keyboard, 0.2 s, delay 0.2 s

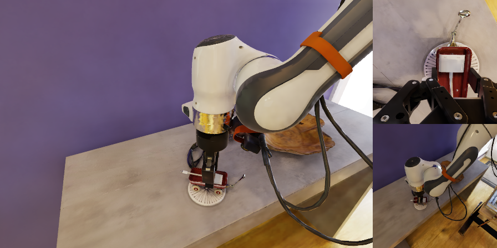R 54 404 365, 1 100 -1, -23 -1 -97, 50. Camera 453, -2 54 84, 100 3 0

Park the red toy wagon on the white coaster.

> w1 x40
